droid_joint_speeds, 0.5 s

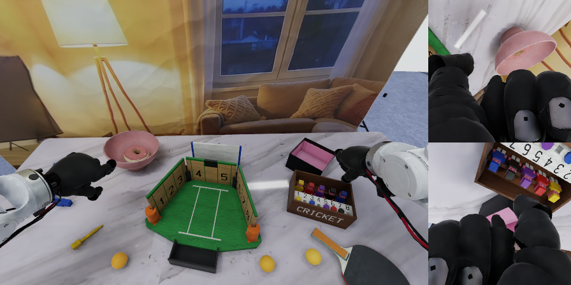R joints -50 -20 33 -103 -26 29 33, 495 -372 171, -2 2 -100, -84 54 3, 27, tips -56 -112 190, -45 -148 201, -50 -116 104, -25 -109 113, -14 -106 107. L joints 86 -12 -61 -115 46 4 -10, 464 294 195, 26 -14 -96, 96 -11 27, 33, tips -24 117 209, -10 148 210, -23 116 122, -2 109 119, 11 106 111. Camera 164 -9 619, 72 1 -69, 0 -100 -2

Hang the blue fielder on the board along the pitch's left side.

[-0.07, 0.09, 0.01, -0.02, 0.03, 0.01, -0.09, 0.68, 0.000, 0.000, 0.000, 0.000, 0.000, 0.000, 0.000, 0.000, 0.000, 0.000, 0.000, 0.000, 0.000, 0.000, 0.000, 0.00, 0.00, 0.00, 0.00, 0.00, 0.00, 0.00, 0.65, 0.000, 0.000, 0.000, 0.000, 0.000, 0.000, 0.000, 0.000, 0.000, 0.000, 0.000, 0.000, 0.000, 0.000, 0.000]
